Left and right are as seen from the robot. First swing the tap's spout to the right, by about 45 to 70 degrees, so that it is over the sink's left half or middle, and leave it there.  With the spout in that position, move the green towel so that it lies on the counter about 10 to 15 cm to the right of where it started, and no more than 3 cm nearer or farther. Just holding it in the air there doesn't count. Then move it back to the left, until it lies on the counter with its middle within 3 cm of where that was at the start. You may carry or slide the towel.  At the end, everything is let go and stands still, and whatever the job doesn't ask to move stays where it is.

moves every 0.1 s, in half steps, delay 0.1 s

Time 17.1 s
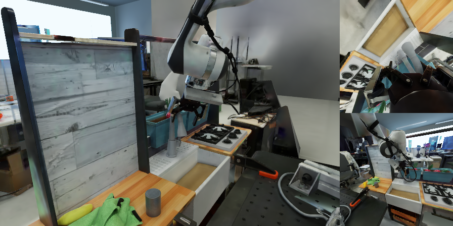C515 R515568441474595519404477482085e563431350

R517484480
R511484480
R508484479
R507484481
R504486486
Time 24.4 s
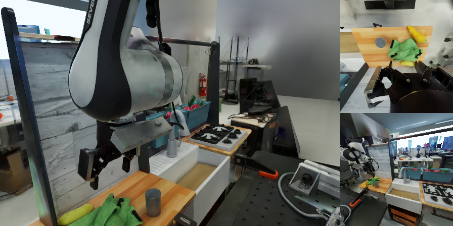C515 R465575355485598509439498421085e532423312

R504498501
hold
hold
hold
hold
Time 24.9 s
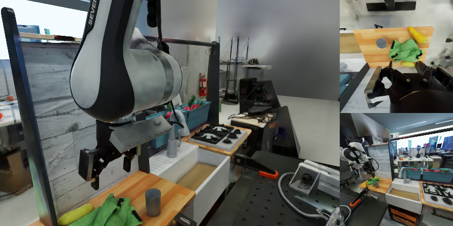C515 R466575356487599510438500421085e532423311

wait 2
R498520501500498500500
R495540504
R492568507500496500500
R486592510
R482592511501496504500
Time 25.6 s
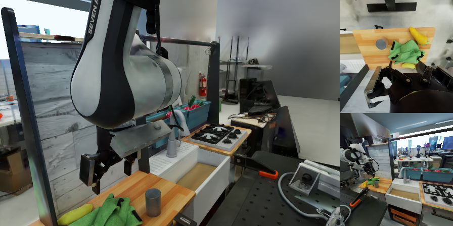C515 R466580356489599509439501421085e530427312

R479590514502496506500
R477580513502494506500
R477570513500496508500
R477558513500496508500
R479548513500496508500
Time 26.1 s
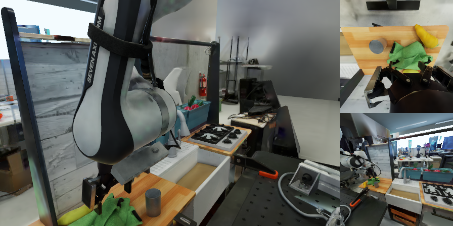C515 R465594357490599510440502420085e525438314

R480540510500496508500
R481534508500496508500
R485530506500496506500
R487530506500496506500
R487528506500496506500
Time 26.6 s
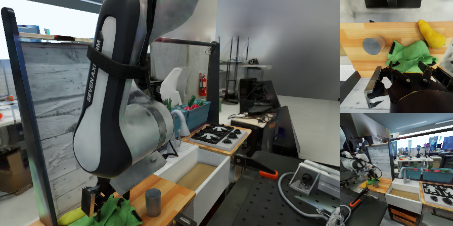C515 R464599358490599510441502420085e523443316

R489528505500496506500
R489522505500496506500
R491516505498496507500
R491512505498498509500
R493508504498498507500
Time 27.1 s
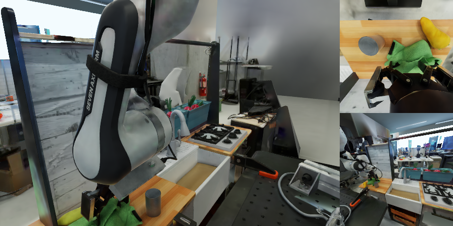C515 R463601358490599510441502419085e523446316

R493508504500496506500
R492508502500496506500
R494508500500498506500
R498506501
hold
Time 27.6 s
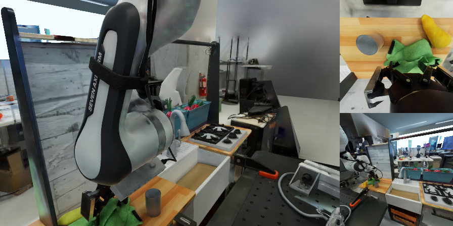C515 R462602358487599509442500419085e523447318

hold
hold
hold
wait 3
R502498499500500500460
R502498499500500500460
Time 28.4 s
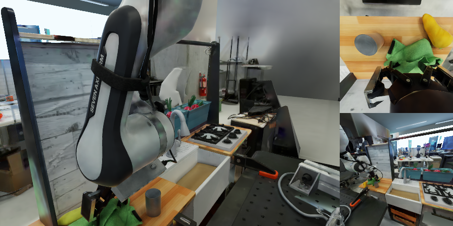C515 R462602359486599509442500419083e523447319

R502498499500500500460
R502498499500500500460
R504500499499500498460
R506502500499500498460
R510506497499500496460
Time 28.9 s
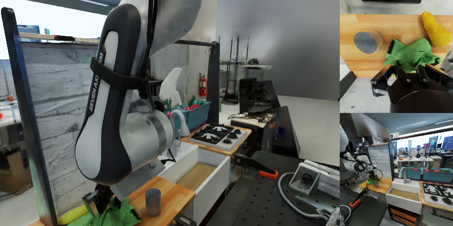C515 R461601359485598510442499419042e523447319

R509506495499500496460
R509506495499500496460
R509506495499500496460
R509506495
R509506495
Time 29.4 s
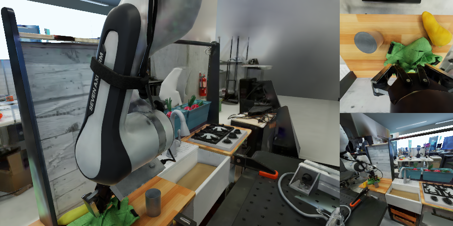C515 R461601359485598510442499419042e523447319

R509506495
R508506498
R508506498
R508506498
R508506498
R508506498
R508506498
R508506498
R508506498
R508506498
R508506498
R511482495
R516458491
R518420489499502498490
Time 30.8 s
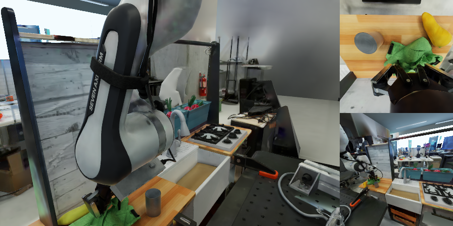C515 R462601359486598510442499419042e524444318

R519382486499506498490
R514350490499510498490
R514330490500514500490
R519332507500518500490
R530342523500524500490
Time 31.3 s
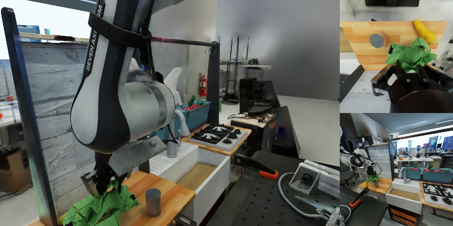C515 R462582359487599510440500420042e528432315

R537382548498530501490
R541418567498534501490
R538448574498536501490
R534468580499536502490
R527478586499534502490
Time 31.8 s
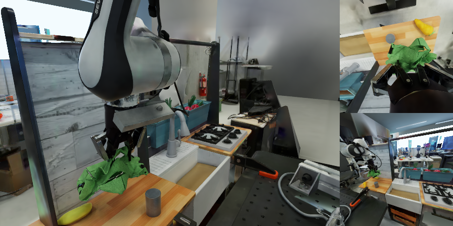C515 R470569371490599513427501432042e534421313

R521480592499534502490
R506482569499526504490
R502498570501528504490
R500516573501530504490
R497520561501526504490
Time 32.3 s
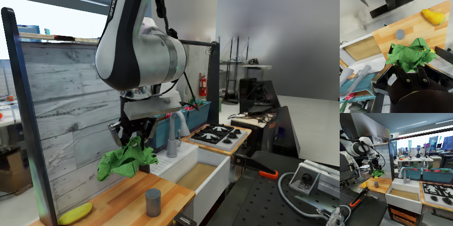C515 R476568383492599514416501445042e535423317

R492544557501520504490
R487562548501516504490
R484554538501514504490
R477566530501512504490
R473574522502512506490
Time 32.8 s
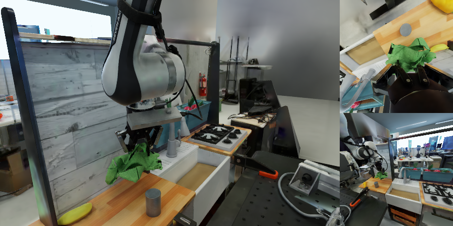C515 R478578389495599514413502452042e532431321

R470556519502510508490
R478556517503510510490
R486554517503508510490
R493554512503506510490
R497552511503506510490
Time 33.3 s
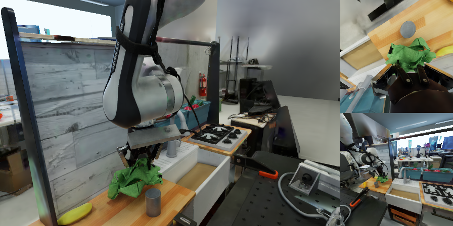C515 R479590389496599513411502454042e529439324

R493536512505506509490
R491530511504504507490
R486524510504504507490
R486522508503504510490
R484516511503504510490
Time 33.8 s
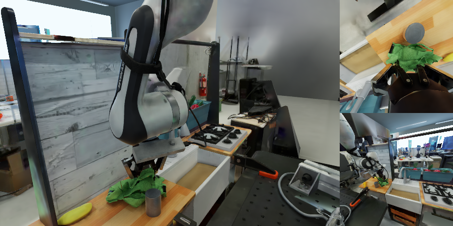C515 R482598388496599514411503454042e528444326

R487512512503504510490
R489510512502504508490
R490508509502502508490
R493510506504502507490
R499510504504502507490
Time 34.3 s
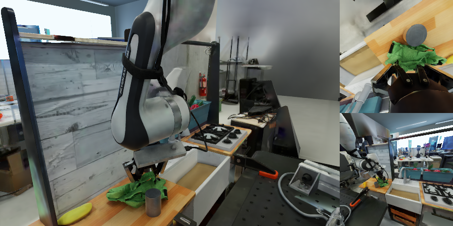C515 R482600387495599514411502455042e528446327

R501510502502502508490
R501508502502502506490
R501508502502502506490
R501506504
R501506504
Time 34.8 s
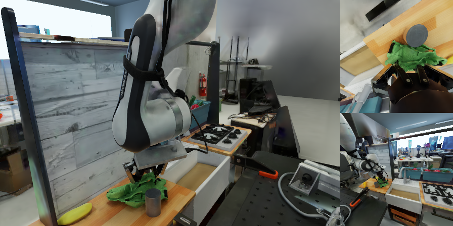C515 R483600387494599514411501455042e528446327

R501506504
R501506502
R501506502
R499506502
R499506502
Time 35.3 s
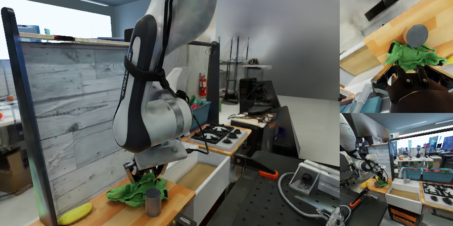C515 R483600387494599515411501455042e528446327

R501506502501502502515
R499506502501502502515
R499506502501502502515
R499504502501500502509
R495500504
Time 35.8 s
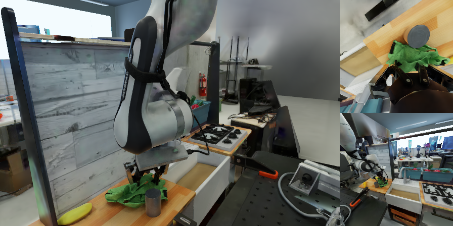C515 R483601387493599515410501456057e528446328

R494498502
R495498504
R495498504
R497498503
R497498503
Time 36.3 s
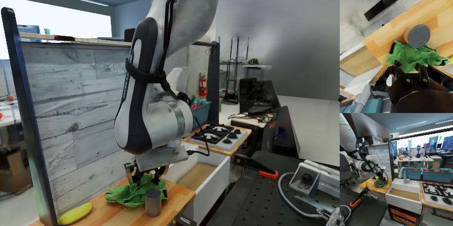C515 R483601387493599515410500456056e529447328

R496498501
hold
hold
hold
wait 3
R500500500500500500460
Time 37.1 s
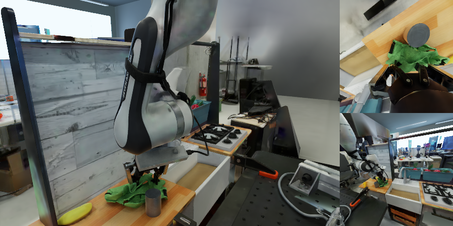C515 R483601387493599515410500456056e529447328

R500500500500500500460
R500500500500500500460
R507502502500502500460
R509502502499502498460
R506502500499500498460
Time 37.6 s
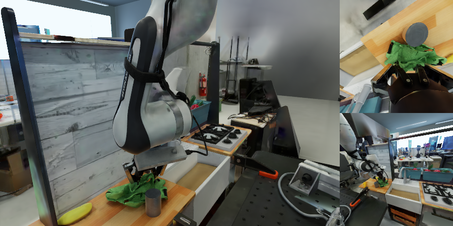C515 R482601387492599515410500455042e529447328

R506502500499500498460
R506502500
R506502500
R506502500
R506502500
R506502500
R506502498
R506502498
R506502498
R506502498
R504502499
R504502499
R504500499
R497480505
R491458511
R487420512
R484386509
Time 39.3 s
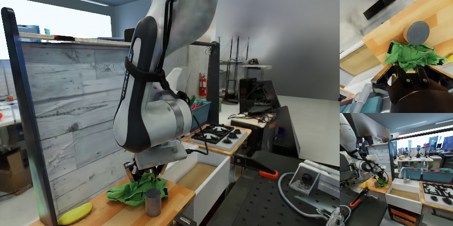C515 R482599389492599515410500456042e529444328

R484354501
R490336486500496500490
R489336462498492499490
R486346439498488499462
R476380417499474498463
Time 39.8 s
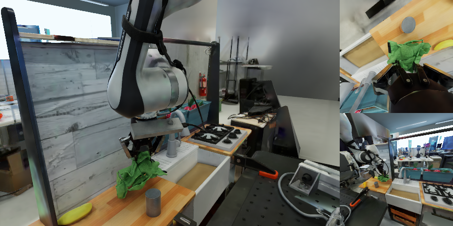C515 R478578391491598515411499455037e532432323

R470412405499464498463
R475442416499466496490
R471460417499466498490
R465468416501466498490
R458470412502464499490
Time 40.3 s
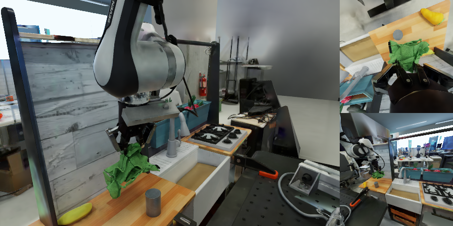C515 R472570377490599512421500439037e534423316

R450470408502462501490
R446472407502460501490
R452472422503464503490
R456486434503466503490
R458502441503468503490
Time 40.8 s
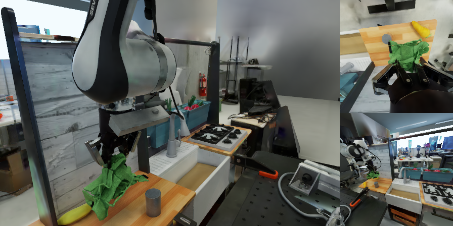C515 R464571362489599509436499423037e533423313

R465530458505474503490
R469556472506480505490
R473550487506486505490
R473558502506488505490
R470562511504488505490
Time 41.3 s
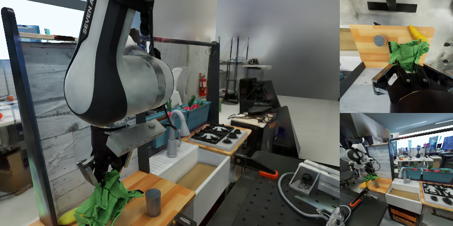C515 R463581355489599507444500417037e530428314

R475562520504492507490
R478560525504494507490
R479540521504494507490
R478530517504494507490
R477522513502496508490
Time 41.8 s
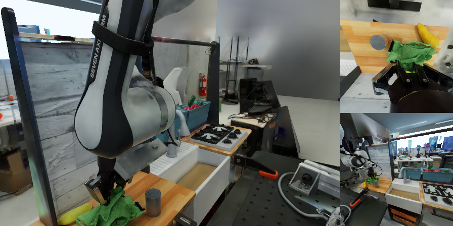C515 R465593358489599508446501416037e526438318

R478518511502496508490
R480514510502496506490
R482514509502496506490
R481512508504496505490
R483514505504496505490
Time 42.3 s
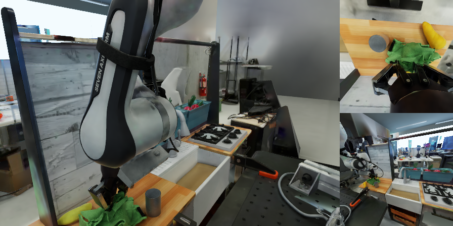C515 R465597360488599507446500416037e526441320

R485514504504496505490
R487518504504496505490
R489520505502496506490
R488520503501496504490
R490520503
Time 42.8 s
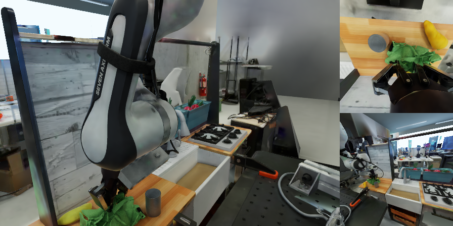C515 R465597360487599508446500416037e526442320

R490520503
R490520503
R490520503
R490520503
R490520503
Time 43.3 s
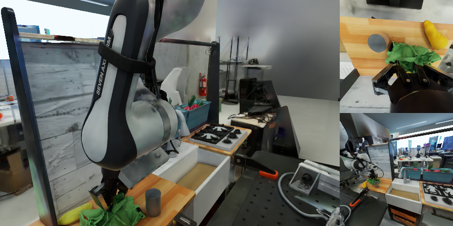C515 R465597360487599508446500416037e526442321

R490520503
R490518503
R490518503503496503520
R490518503503496503520
R490518503503496503520
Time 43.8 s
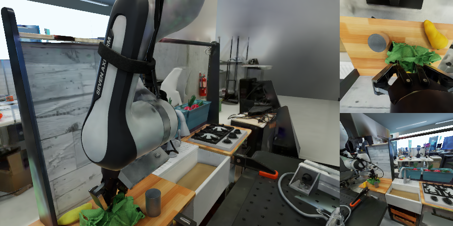C515 R465598360487599508446500416043e526443321

R488514503503496503513
R484502503503496503505
R484492501
R487490500
R493492498
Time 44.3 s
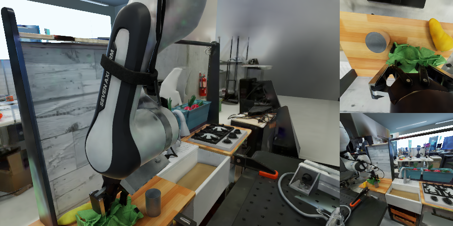C515 R464601361486599509449501414056e525445322

R497494497
R501494496
R501496498
R501496498
R501482498
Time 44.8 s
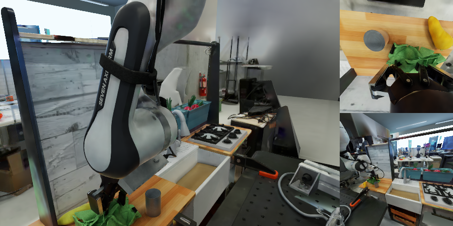C515 R463600361486599509448500415056e525445321

R503468497
R505450496
R510434493
R519410486
R528390481
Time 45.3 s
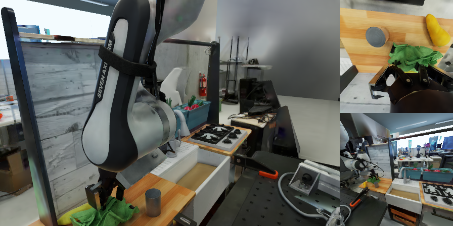C515 R462595361484598510448500415056e527441321

R531390478
R536398475496500495500
R535428477496500493500
R532456480496500493500
R528476481496500493500
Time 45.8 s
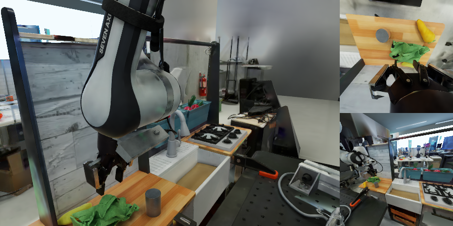C515 R463581360483598510448499415056e531430319

R523486485498500494500
R519488488498500494500
R516488489
R512486492
R509488495
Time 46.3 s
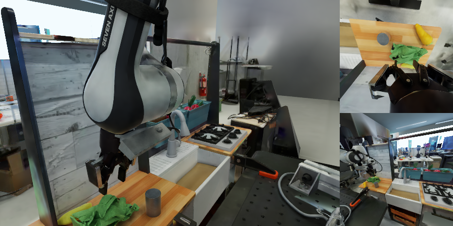C515 R465580358485598509448499415056e532427318

R506492500
R504496501
hold
hold
R499504502
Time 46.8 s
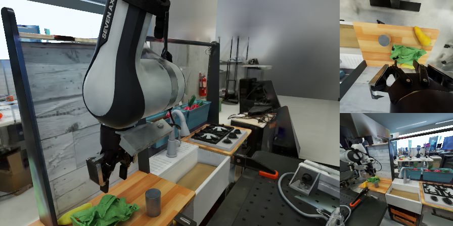C515 R466578358486599509448500415056e532426317

R499504502
R497504503
R496504501
R496504501
R496504501
R496504501
R496504501
R496504501
R496504501
R496504501
R496504501
R496504501
R496502501
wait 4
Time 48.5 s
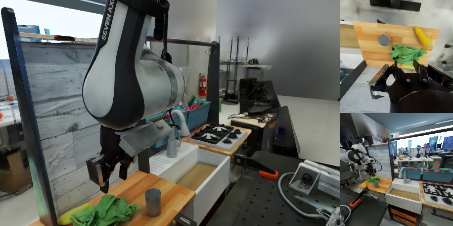C515 R466579358486599509448500415056e532426317

hold
hold
hold
hold
hold
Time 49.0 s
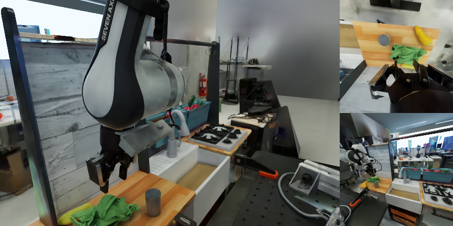C515 R466579358486599509448500415056e532426317

done
